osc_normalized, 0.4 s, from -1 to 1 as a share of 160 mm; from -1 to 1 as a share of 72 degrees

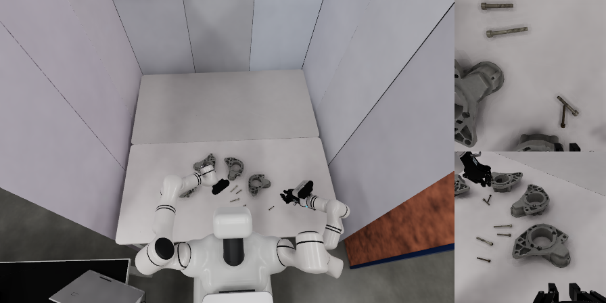R 321 -272 144, 48 47 -74, 67 -74 -4, 20. L 476 122 55, 39 9 -92, -55 82 -15, 14. Camera -110 17 1386, 48 -1 -88, -3 -100 -1

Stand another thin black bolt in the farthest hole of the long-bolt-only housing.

[0.000, 0.000, 0.000, 0.000, 0.000, 0.000, 0.37, 0.003, 0.014, -0.124, 0.007, 0.000, 0.013, 0.56]
